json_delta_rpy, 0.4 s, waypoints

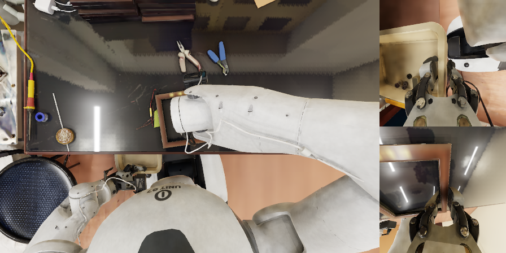R 290 -147 26, 2 -22 -97, 2 -97 22, 18. L 97 137 -155, 13 -63 -77, -97 8 -23, 20. Camera 267 -55 656, -1 -4 -100, -13 -99 4

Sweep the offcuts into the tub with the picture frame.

{"right": {"position": {"x": 31.6, "y": 35.3, "z": -0.3}, "rotation": {"roll": -0.6, "pitch": -0.5, "yaw": 12.7}, "grip": 0.00}, "left": {"position": {"x": -0.2, "y": 0.2, "z": -0.3}, "rotation": {"roll": 0.1, "pitch": -0.1, "yaw": 0.0}, "grip": 0.00}}
